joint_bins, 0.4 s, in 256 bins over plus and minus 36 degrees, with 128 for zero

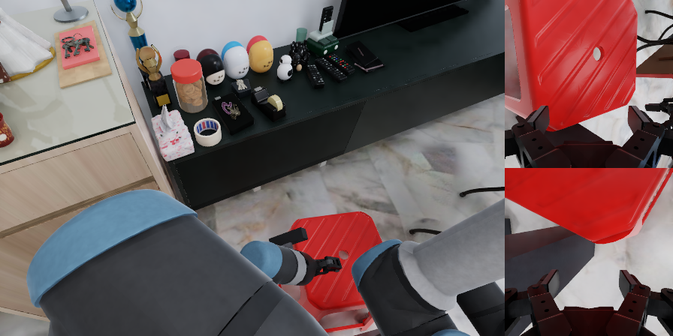R joints -281 -63 159 -169 -97 -104, 69 -443 45, -6 30 -95, 6 -95 -30, 65. L joints -248 -50 129 -201 -112 -53, 247 -244 116, -16 -59 -79, -30 -73 61, 85. Camera 155 8 859, 52 -28 -81, -47 -88 0

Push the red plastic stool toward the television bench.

128 128 128 128 128 128 196 109 158 134 78 118 96 255
